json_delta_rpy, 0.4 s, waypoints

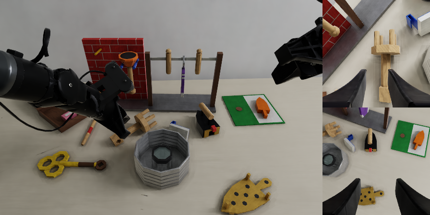R 316 -230 273, 51 19 -84, 31 -95 -3, 45. L 429 87 96, 58 -31 -76, -74 -60 -32, 28. Camera 5 -20 452, 78 1 -62, 0 -100 -2

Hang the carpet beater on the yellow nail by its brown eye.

{"right": {"position": {"x": 0.0, "y": 0.1, "z": 0.1}, "grip": 0.46}, "left": {"position": {"x": -74.1, "y": 69.6, "z": -19.8}, "rotation": {"roll": 28.1, "pitch": 29.5, "yaw": -20.1}, "grip": 0.29}}
